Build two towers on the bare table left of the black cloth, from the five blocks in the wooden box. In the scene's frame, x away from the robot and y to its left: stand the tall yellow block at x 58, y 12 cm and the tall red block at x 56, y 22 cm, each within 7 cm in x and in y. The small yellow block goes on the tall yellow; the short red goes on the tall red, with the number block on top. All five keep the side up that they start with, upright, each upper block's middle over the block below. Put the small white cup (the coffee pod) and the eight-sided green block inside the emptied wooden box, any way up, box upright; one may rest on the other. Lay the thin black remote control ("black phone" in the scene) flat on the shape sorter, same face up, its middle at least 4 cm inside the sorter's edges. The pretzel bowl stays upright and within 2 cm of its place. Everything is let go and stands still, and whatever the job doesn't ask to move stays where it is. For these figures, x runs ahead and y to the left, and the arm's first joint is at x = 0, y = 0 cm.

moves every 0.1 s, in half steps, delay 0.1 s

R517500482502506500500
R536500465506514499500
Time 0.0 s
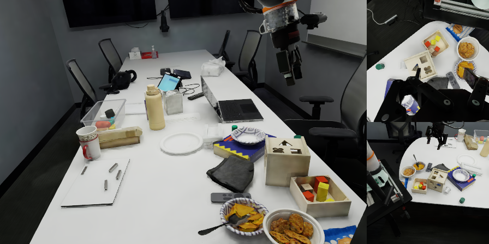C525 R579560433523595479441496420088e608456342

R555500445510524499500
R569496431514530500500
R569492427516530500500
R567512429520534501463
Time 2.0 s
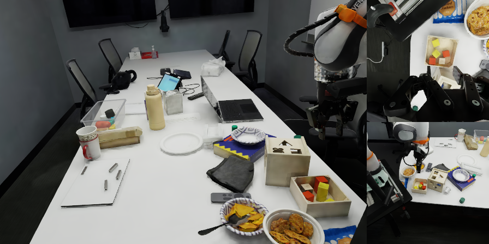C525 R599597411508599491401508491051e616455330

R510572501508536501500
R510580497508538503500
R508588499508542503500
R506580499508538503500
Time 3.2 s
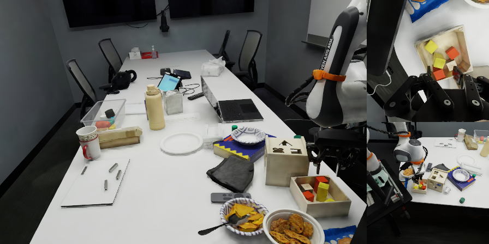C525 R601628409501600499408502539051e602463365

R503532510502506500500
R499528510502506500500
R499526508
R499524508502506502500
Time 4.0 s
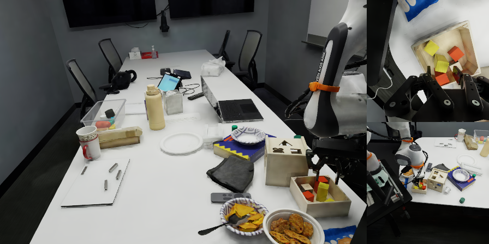C525 R601635410501600499410501543051e602469374

R497504508
R497502508
R497502508
R499502506
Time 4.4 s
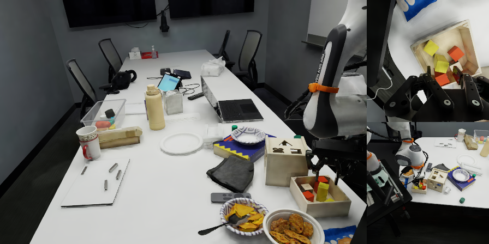C525 R601636410500600500410501543051e603469375

hold
hold
hold
hold
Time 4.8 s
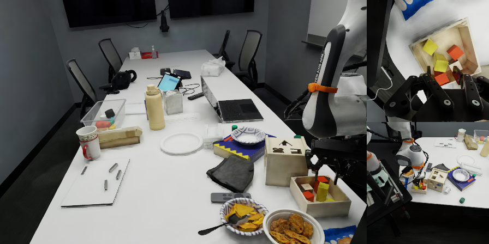C525 R601636411500600500410500544051e603470376

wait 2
R496506497
R493514495
R493524495
R495530495
R498532498
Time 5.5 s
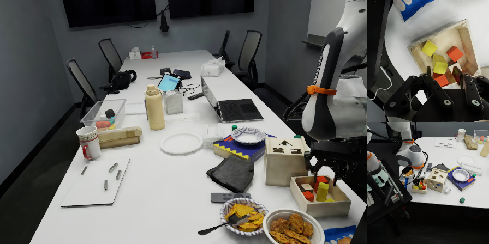C525 R600638410500600500410500544051e602471377

R500530500
R500522502
R500520502
R500518502
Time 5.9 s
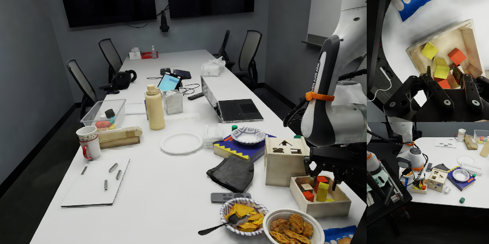C525 R600641410500600500410500544051e602474382

R500520502
R500516502
R500512502
R500506502
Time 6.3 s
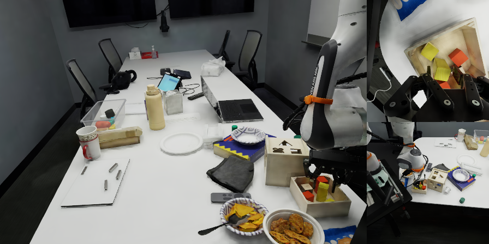C525 R600644410500600500410500544051e602476384

hold
hold
hold
hold
R498500500500500500460
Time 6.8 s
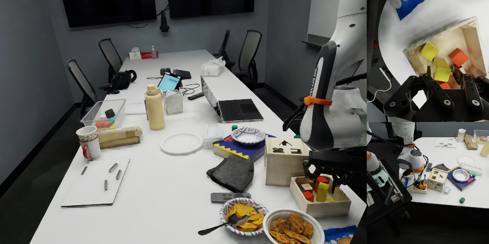C525 R600644410500600500410500544051e602477385

R498498498500500500460
R498498500500500500460
R500498498500500500462
R495488491500500500471
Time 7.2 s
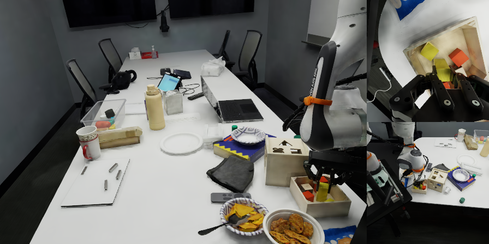C525 R600644410500600500410500544029e602477385

R492478485500500500471
R491466480500500500471
R491454476
R495444479
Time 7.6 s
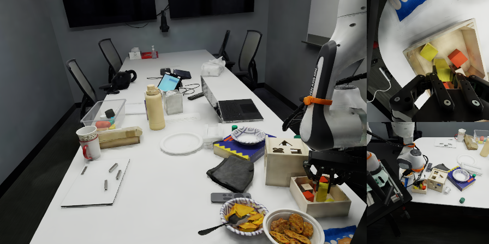C525 R599644410500600500410500544029e602476384

R495436481
R496424483
R498412484
R480396485496494499490
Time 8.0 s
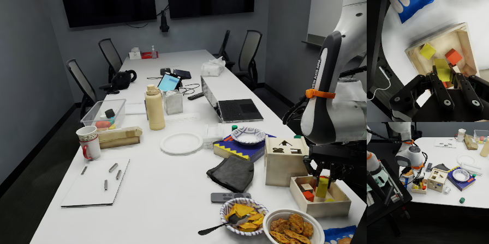C525 R599638410500600501410499543029e602471377

R458384484498486500490
R428402481498480500490
R406424478498476502490
R401448473498474502490
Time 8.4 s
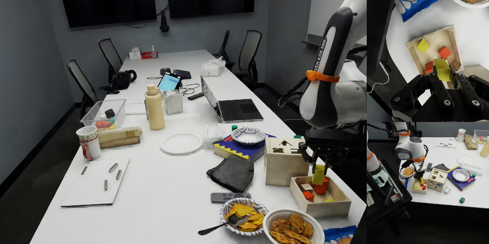C525 R593625411501600501407501536029e599462362

R433468476496482501490
R436480481496480499490
R433486488496476499490
R414488491496472499490
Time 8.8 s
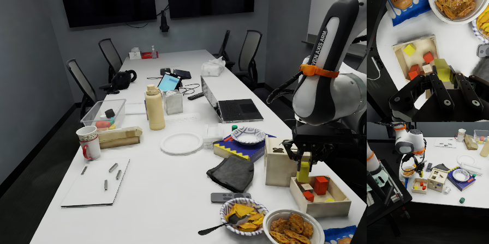C525 R581621409500600501403500525029e598460355

R430488494496478499490
R426492495496474499490
R424496497496472497490
R417498498496466497490
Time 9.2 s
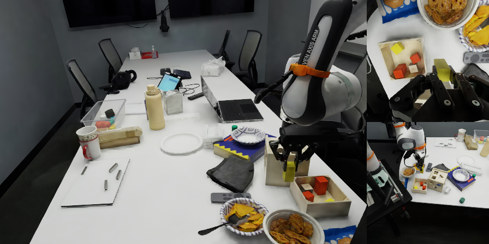C525 R569620409499600502401499513029e595460354

R409502499497462495490
R405504500497460495490
R413504501495462495490
R413506503495460495490
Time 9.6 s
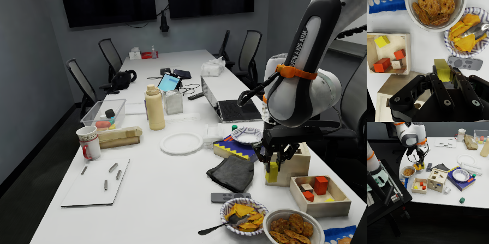C525 R555619409499600502400499496029e591461355

R413506503497458495490
R419506504497460495490
R417506502497460495490
R413506503497458495490
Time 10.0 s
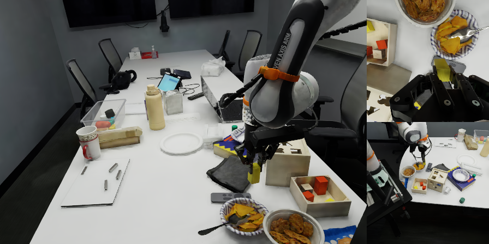C525 R542619409498600502402499478029e587463357

R419506504497460495490
R415510504497460495490
R413512503497460493490
R417514504497462493490
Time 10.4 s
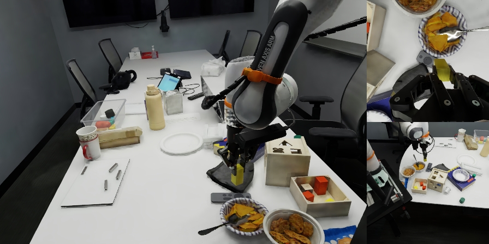C525 R529619409498600501408499460029e582466359

R413516503497460493490
R410520505499460494490
R408522507499460494490
R408528507499462494490
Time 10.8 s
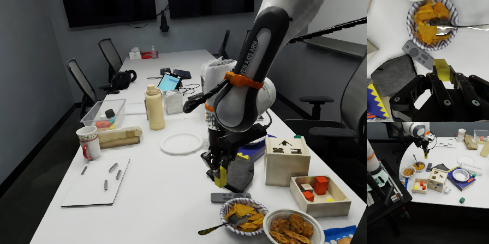C525 R516621409498600501417499445029e576470361

R406532506497462493490
R406536506497462493490
R432530506499470496490
R436542507499472496490
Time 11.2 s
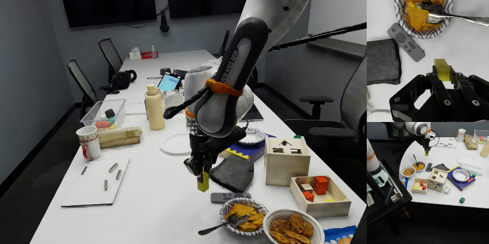C525 R502624409498600500427499432029e569475365

R438550507499472494490
R440550507499474494490
R448560507499476494490
R461562504501478494490
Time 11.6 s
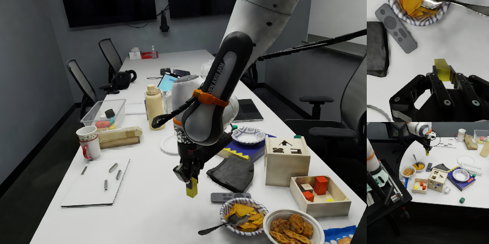C525 R493630410498600500435499424029e564482368

R471560504501480494490
R481554505501484494490
R487544506501488496490
R493536509503490496490
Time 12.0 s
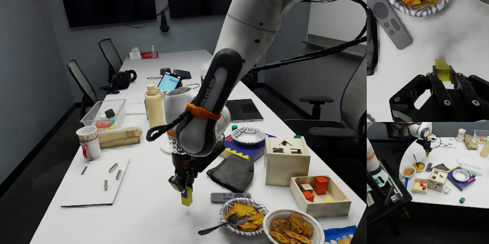C525 R489638409499600499440499420029e559488371

R495528507502492498490
R497522508502492498490
R497520508502494498490
R499522508504494499490
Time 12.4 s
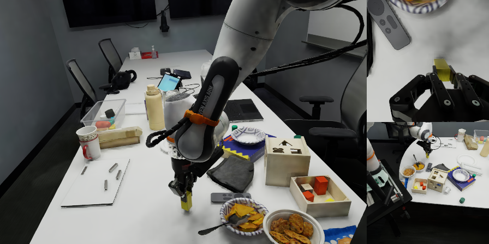C525 R489642409500600498441498419029e557492373

R499524508504494499490
R499520508505494497490
R501514510505494497490
R499508510505494497490
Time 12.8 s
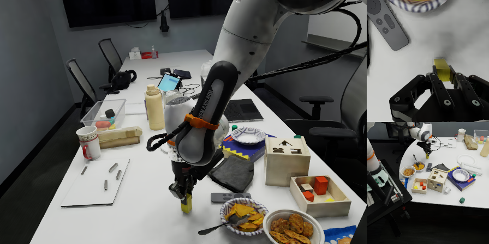C525 R489644409499600498441498419029e557493373

R501504510505494497490
R501504510505494497490
R503504508505494497490
R501504506502496498490
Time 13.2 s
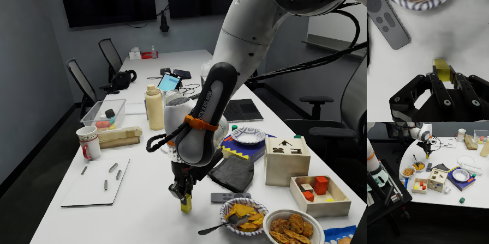C525 R488645409500600499442499418029e556494373

R501504504
hold
hold
hold
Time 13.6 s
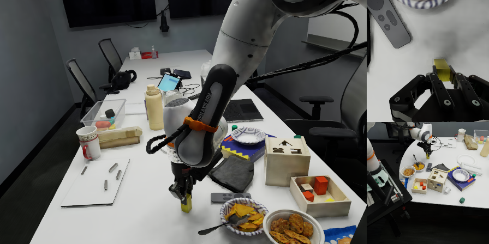C525 R488645410500600500443500418029e555494373

hold
hold
hold
R500498498500500500522
R500498498500500500522
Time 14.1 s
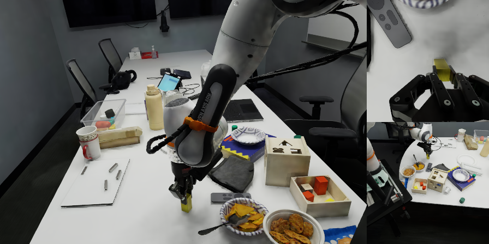C525 R488645410500600500444500417029e555494373

R500498498500500500522
R500498498500500500515
R500474498500500500505
R500450498
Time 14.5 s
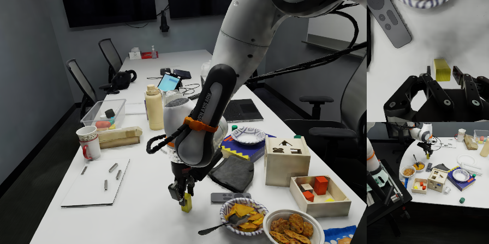C525 R488645410500600500444500417051e556494373

R516414498500504500500
R535382497498508498500
R568390492498514498500
R597408488496520497500
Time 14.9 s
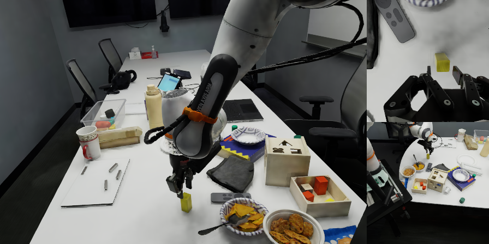C525 R488637413499600502443501418050e558489371

R616434483496522497500
R602458481496518497500
R600470482496522499491
R597474484498524502491
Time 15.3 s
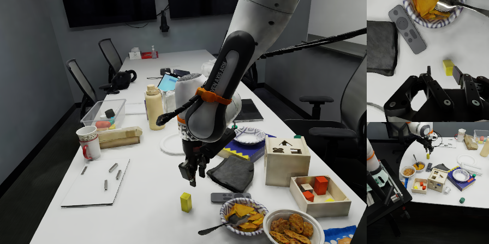C525 R500629413501600501437501422049e566480368

R605476487500528502493
R589478489500524502500
R589478489500526502500
R591478489499528504500
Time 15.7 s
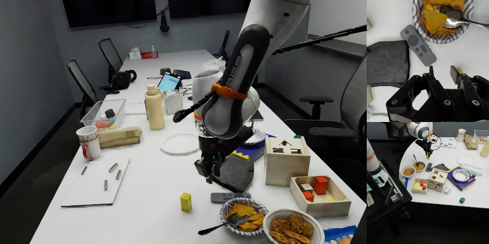C525 R513628414502600500430501428041e571476367

R600480491501530504500
R585480488501526504500
R589482489502526502500
R589480487500530502500
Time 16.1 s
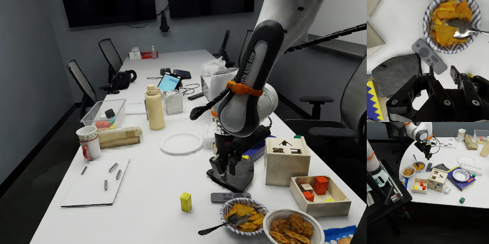C525 R525628414502600500423501436041e575473366

R598482490500532502500
R580482490501528504500
R584482490501528504500
R589482489501530504500
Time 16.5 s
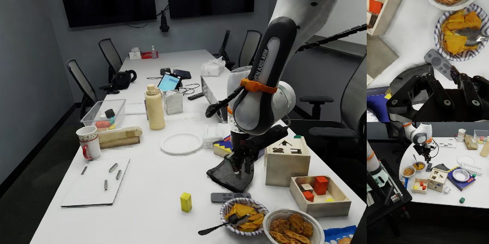C525 R537628415502600499416501445041e580470366

R596482490502532502500
R580482492502528502500
R582480492502528502500
R584482490501530504500
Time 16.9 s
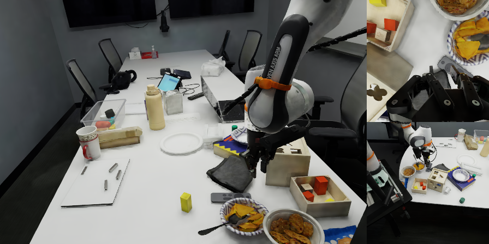C525 R550628416502600499411501455041e584468366

R594482492501532504500
R578482491502526502500
R582482492502524502500
R584482492504524503500
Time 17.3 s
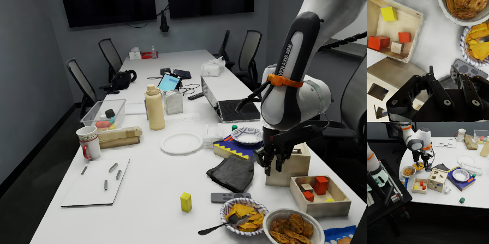C525 R562627416502600499406501467041e588466365

R594484492504526503500
R580484492502522502500
R582486492502520502500
R584486494501520504500
